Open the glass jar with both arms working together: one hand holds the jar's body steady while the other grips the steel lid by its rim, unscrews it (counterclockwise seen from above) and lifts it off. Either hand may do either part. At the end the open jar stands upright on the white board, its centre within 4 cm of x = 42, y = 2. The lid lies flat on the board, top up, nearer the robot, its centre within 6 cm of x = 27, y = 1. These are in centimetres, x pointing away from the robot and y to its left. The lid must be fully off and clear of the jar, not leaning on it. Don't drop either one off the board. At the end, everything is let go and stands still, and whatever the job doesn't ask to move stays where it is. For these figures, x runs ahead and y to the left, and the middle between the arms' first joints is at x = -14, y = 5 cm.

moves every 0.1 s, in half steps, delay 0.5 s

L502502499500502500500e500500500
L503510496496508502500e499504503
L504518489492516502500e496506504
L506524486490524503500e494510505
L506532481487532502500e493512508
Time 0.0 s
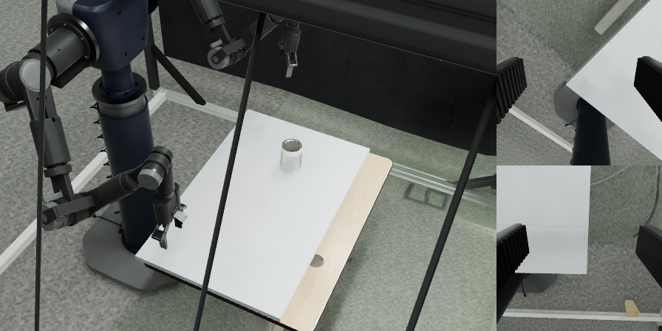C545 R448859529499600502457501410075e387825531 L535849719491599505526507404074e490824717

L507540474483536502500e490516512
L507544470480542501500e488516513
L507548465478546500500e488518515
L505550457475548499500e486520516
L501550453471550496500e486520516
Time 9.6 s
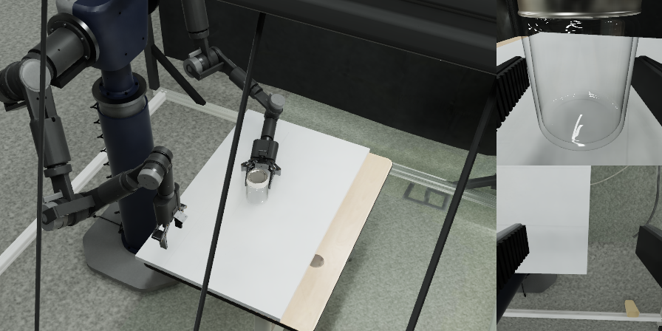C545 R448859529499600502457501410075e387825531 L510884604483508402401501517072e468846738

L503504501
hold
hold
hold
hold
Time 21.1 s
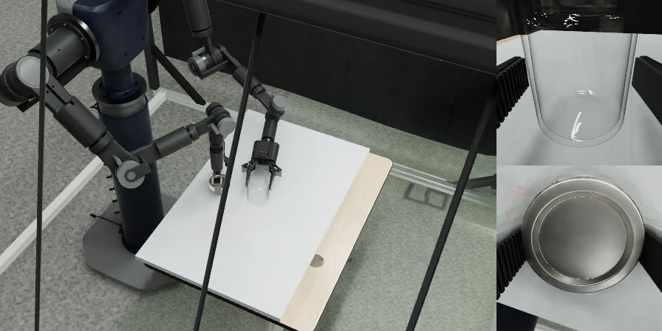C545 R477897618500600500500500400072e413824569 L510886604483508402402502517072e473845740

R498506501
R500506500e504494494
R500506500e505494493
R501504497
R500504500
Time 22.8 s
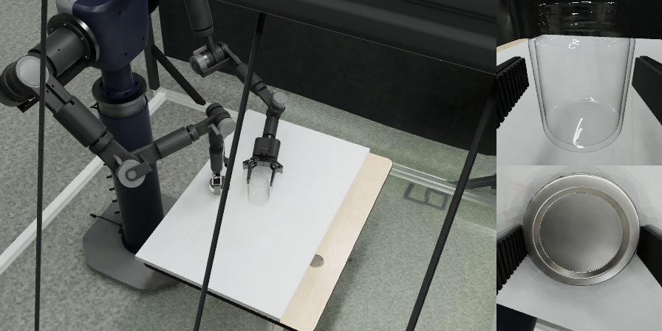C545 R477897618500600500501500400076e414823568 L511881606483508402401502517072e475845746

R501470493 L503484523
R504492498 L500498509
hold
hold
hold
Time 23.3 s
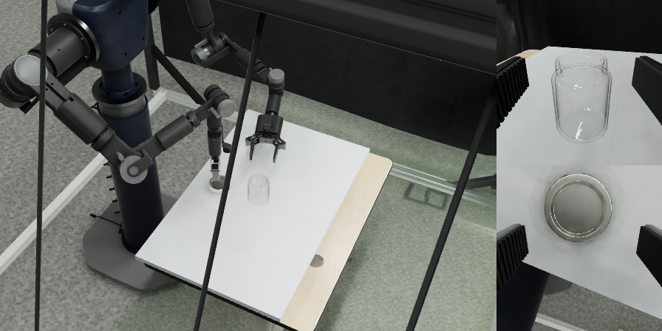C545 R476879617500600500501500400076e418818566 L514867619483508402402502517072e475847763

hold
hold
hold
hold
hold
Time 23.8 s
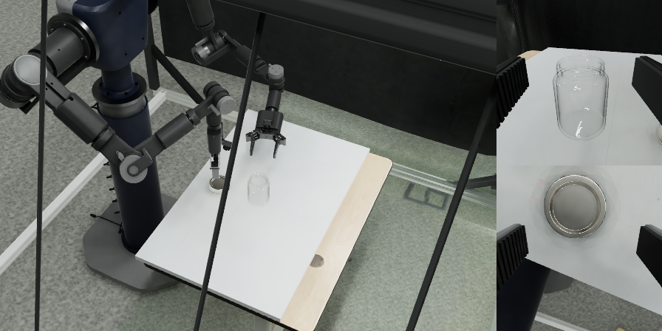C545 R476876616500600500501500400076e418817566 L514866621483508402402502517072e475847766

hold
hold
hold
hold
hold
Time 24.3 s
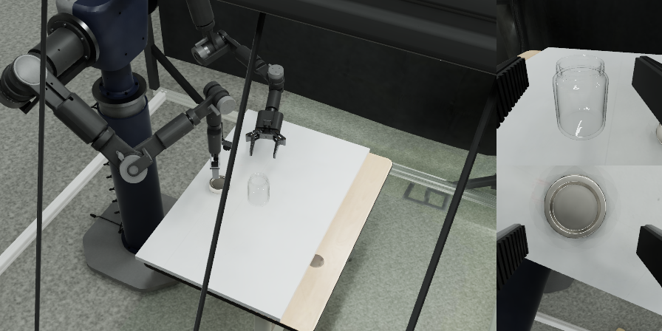C545 R476876616500600500501500400076e418817566 L514866622483508402402502517072e475847766

hold
hold
hold
hold
hold
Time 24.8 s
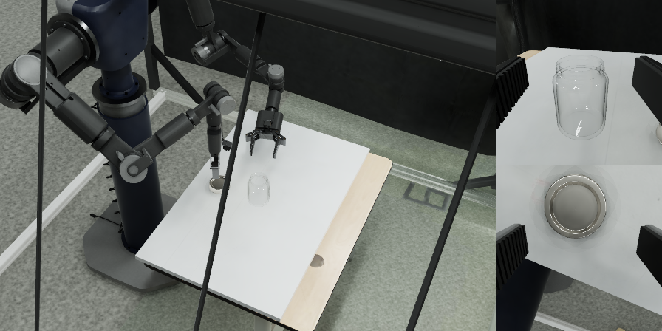C545 R476876616500600500501500400076e418817566 L514866622483508402402502517072e475847766

done
